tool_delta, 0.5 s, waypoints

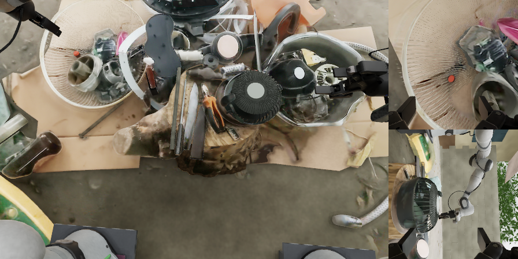R 299 568 276, -100 -1 -1, 1 -100 1, 88. L -520 709 563, 5 98 20, 86 6 -51, 88. Camera 710, -3 96 27, 100 3 0

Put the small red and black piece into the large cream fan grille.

R500500500500500500501 L500498502500500500500
